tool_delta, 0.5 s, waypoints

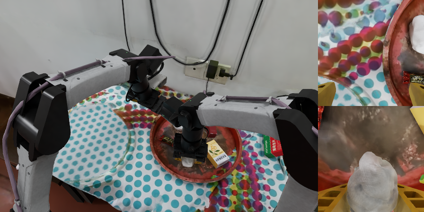R 96 618 319, 3 100 -3, 98 -3 -21, 40. L -35 551 497, 17 95 27, 84 1 -54, 80. Camera 674, 0 75 66, 100 0 0

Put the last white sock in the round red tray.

R507502521502501500495 L500500500500500500501
